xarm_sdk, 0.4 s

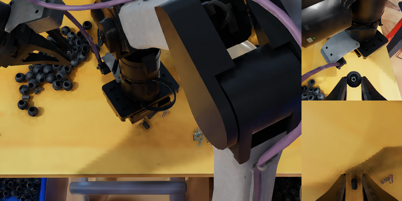R 248 -57 18, -1 0 -100, 53 -85 0, 18. L 275 56 157, -6 -79 -62, -100 7 1, 16. Camera -150 -74 755, 50 0 -87, 0 -100 0
right.set_servo_cartesian([248.0, -56.9, 17.7, -179.8, 0.7, 31.8])
right.set_gripper_position(172)
left.set_servo_cartesian([275.2, 56.2, 156.5, 179.0, -51.9, -93.0])
left.set_gripper_position(153)

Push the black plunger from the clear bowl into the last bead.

right.set_servo_cartesian([248.0, -56.9, 11.9, -179.7, 0.5, 32.6])
right.set_gripper_position(168)
left.set_servo_cartesian([275.1, 56.1, 156.3, 179.1, -51.9, -93.1])
left.set_gripper_position(0)
